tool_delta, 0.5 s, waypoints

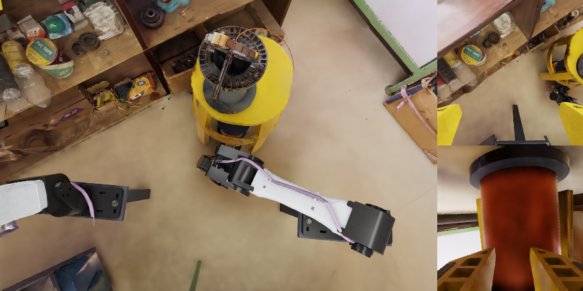R 55 940 200, 25 41 88, -95 -5 30, 33. L -346 257 247, 4 90 43, 100 -1 -7, 94. Camera 1041, 0 98 18, 100 0 0

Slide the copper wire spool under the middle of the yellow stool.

R499506499499501501499 L500500500
